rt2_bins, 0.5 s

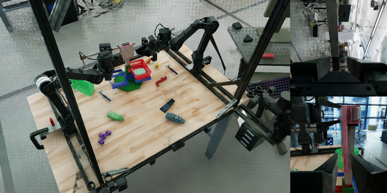R 156 -77 236, 17 98 -1, 98 -17 0, 16. L 194 102 290, 91 -42 0, 1 1 100, 31. Camera -791 462 1036, 57 -36 -74, -53 -85 0

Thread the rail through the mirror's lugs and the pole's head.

0 128 128 128 128 127 128 206 136 174 128 128 128 128 153
